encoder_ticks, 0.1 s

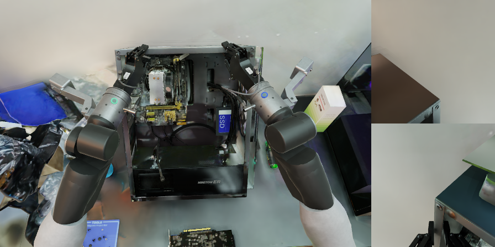R joints 31 21 -17 -112 119 -8 -45, 596 -96 438, 92 38 -2, -2 0 -100, 13. L joints -34 22 20 -112 -121 -10 43, 598 101 439, 93 -38 -2, 1 -1 100, 12. Camera 138 32 878, 50 -3 -86, -6 -100 0
2403,2289,1852,773,3398,1956,1540,13,1659,2301,2274,777,666,1933,2542,12

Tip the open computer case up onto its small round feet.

2389,2295,1855,755,3386,1962,1578,0,1678,2304,2272,761,677,1937,2506,0
